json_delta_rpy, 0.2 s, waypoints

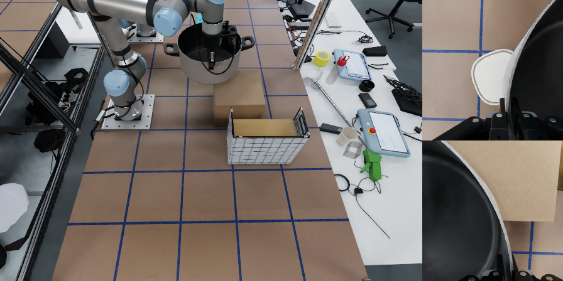R 448 -372 326, -1 1 -100, 2 -100 -1, 9. L 442 -78 326, 23 1 -97, 2 -100 0, 9. Camera 425 -1147 985, 2 51 -86, 100 -2 1

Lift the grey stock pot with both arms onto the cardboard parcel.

{"right": {"position": {"x": 16.5, "y": -15.3, "z": 3.9}, "rotation": {"roll": -0.3, "pitch": -0.6, "yaw": -0.1}, "grip": 0.00}, "left": {"position": {"x": 15.6, "y": -13.3, "z": 4.8}, "rotation": {"roll": -0.2, "pitch": -0.6, "yaw": 0.1}, "grip": 0.00}}
